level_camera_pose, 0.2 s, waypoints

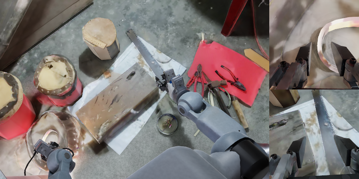R 124 1284 514, -31 67 67, 91 0 42, 48. L -429 1430 195, -45 84 29, 55 0 84, 31. Camera 1452, 0 95 33, 100 0 0
R531821379469567567591500542048 L393858299455584529555500584031

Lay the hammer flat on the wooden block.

R532821378469567567591500542048 L393857299455584530555500584032
